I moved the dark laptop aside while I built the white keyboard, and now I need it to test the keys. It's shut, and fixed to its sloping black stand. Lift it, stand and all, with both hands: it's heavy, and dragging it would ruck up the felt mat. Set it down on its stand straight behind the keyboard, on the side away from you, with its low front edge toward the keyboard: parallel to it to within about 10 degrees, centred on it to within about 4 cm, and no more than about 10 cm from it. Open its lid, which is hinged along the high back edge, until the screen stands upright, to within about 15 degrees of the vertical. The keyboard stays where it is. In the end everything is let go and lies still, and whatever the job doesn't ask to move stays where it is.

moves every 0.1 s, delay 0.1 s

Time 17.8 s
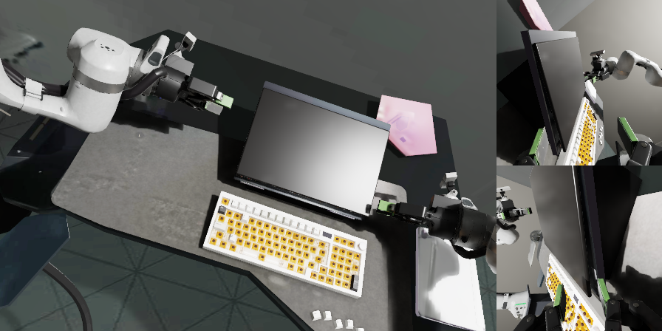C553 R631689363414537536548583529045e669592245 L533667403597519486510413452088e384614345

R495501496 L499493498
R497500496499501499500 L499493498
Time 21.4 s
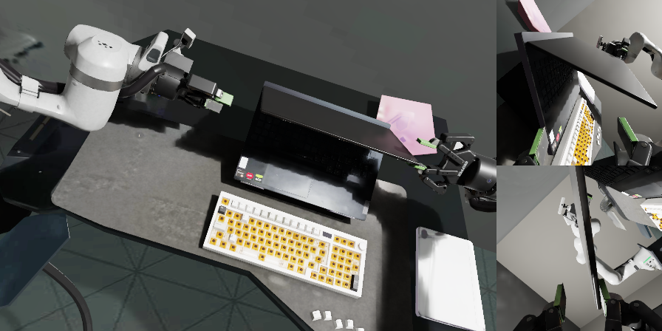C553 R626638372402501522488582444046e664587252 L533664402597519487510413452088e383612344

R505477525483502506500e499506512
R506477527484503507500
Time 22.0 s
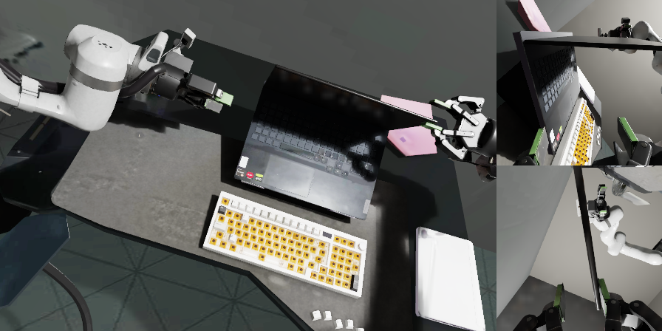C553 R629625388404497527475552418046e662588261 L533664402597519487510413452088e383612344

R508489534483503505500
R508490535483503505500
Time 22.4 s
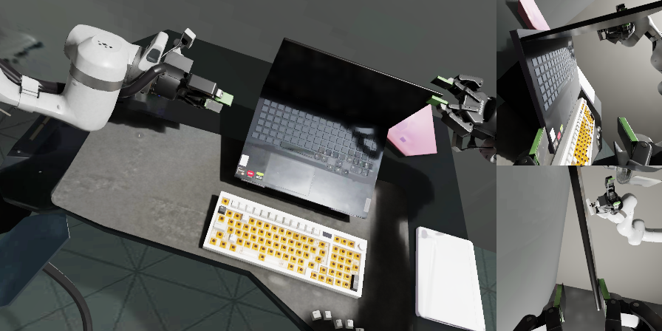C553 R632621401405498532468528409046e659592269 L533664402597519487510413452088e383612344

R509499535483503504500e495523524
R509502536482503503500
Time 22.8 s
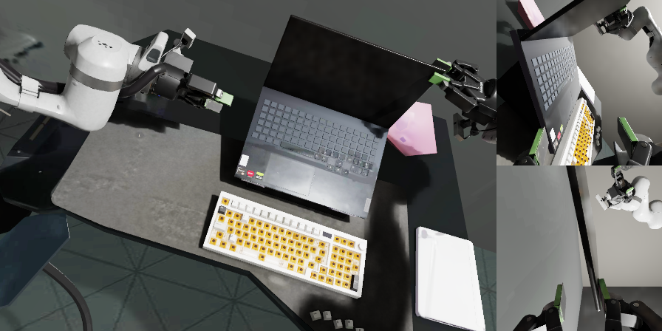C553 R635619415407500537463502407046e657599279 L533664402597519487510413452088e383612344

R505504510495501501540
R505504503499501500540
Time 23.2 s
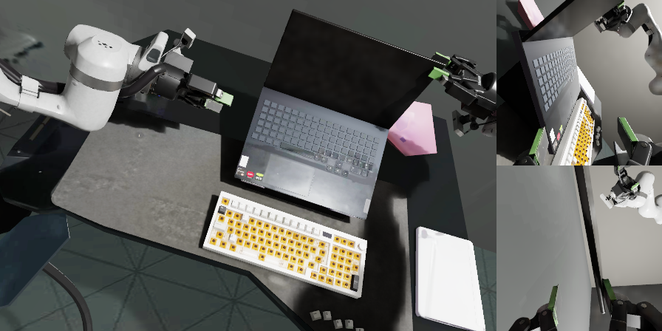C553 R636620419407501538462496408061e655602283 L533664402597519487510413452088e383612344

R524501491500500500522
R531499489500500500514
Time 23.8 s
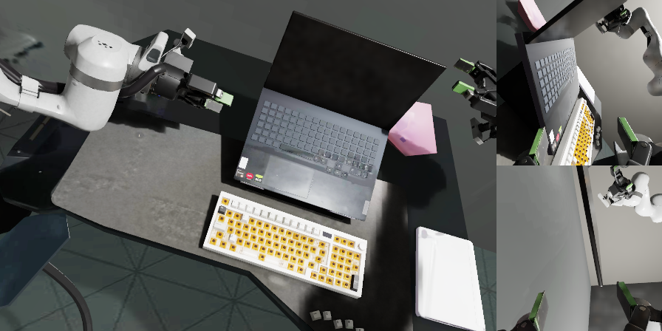C553 R648617413408501538462496408088e657605281 L533664402597519487510413452088e383612344

R513474482
R502485493
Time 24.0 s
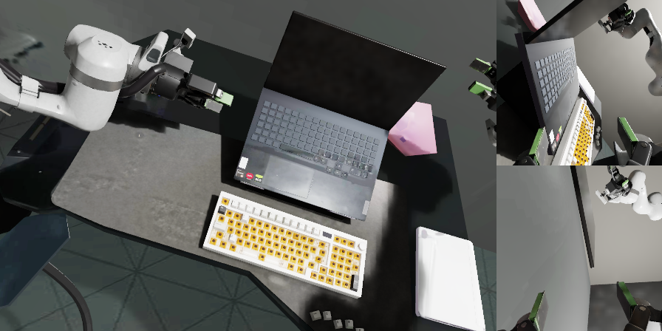C553 R652612409407501538462496408088e658602279 L533664402597519487510413452088e383612344

R500498499
R501506501
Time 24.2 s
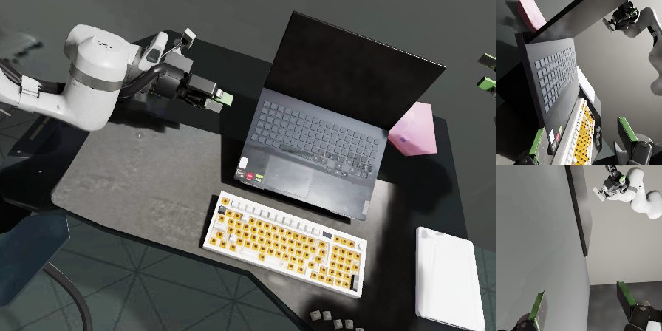C553 R652609408407502538462496407088e658600278 L533664402597519487510413452088e383612344

R502504500
R502501500
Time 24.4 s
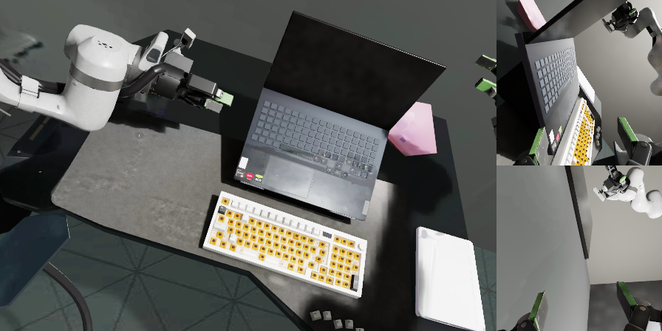C553 R652609408407501538462496408088e658601278 L533664402597519487510413452088e383612344

hold
hold
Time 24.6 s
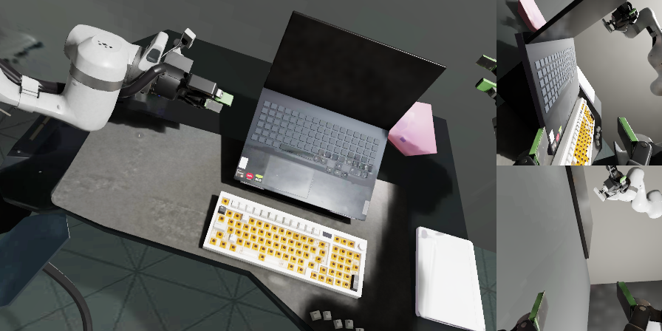C553 R652609408407501538462496408088e658601278 L533664402597519487510413452088e383612344

hold
hold
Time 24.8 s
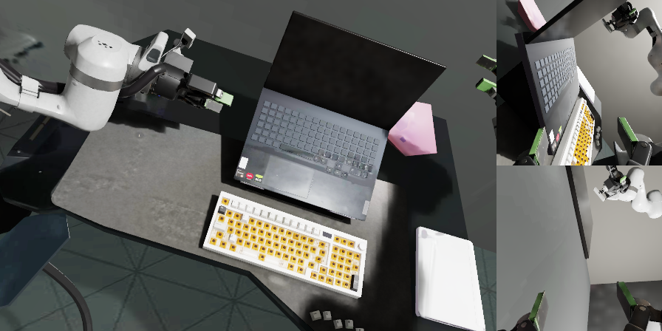C553 R652609408407501538462496408088e658601278 L533664402597519487510413452088e383612344

hold
hold
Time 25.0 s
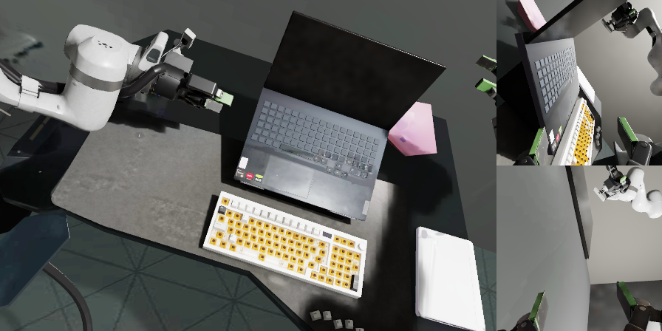C553 R652610408407501538462496408088e658601278 L533664402597519487510413452088e383612344

hold
hold
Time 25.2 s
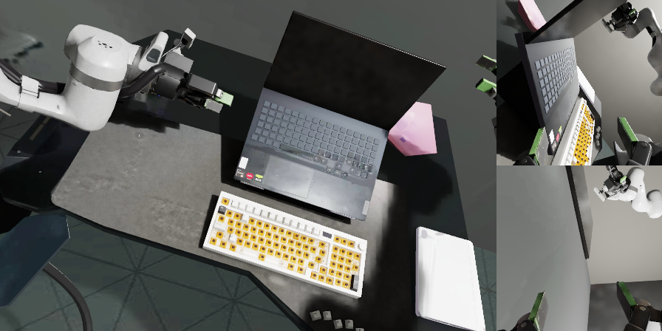C553 R652610408408501538462496408088e658601278 L533664402597519487510413452088e383612344

hold
hold
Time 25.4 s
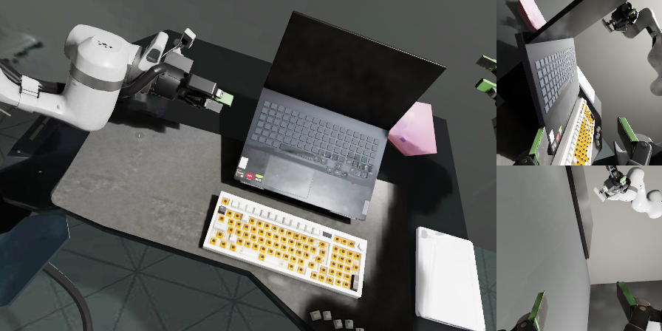C553 R652610408408501538462496408088e658601278 L533664402597519487510413452088e383612344

hold
hold
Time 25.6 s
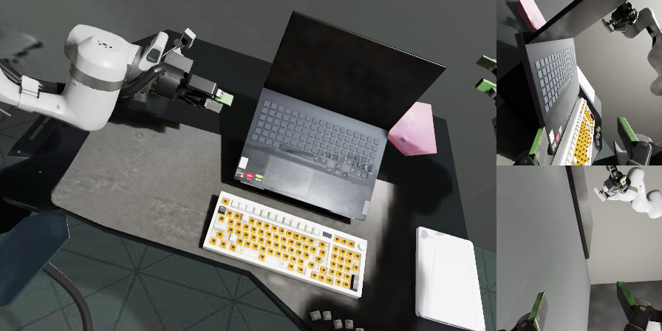C553 R652610408408501538462496408088e658601278 L533664402597519487510413452088e383612344

done
